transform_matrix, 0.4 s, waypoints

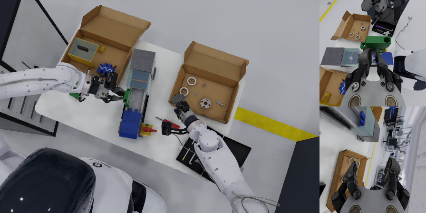R 482 -150 235, 55 74 -38, 37 19 91, 81. L 413 66 289, 17 -86 -48, -98 -20 1, 10. Camera 174 -186 1321, 24 9 -97, 36 -93 1
right matrix: -0.747 0.371 0.552 0.482 0.643 0.193 0.741 -0.150 0.168 0.909 -0.382 0.235; gripper: 0.081
left matrix: 0.106 -0.980 0.168 0.413 -0.468 -0.198 -0.861 0.066 0.877 0.012 -0.480 0.289; gripper: 0.010

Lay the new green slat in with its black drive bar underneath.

right matrix: -0.968 0.087 0.235 0.421 0.245 0.138 0.960 -0.056 0.051 0.987 -0.155 0.293; gripper: 0.107
left matrix: 0.086 -0.985 0.150 0.415 -0.449 -0.173 -0.876 0.058 0.889 0.008 -0.457 0.288; gripper: 0.000
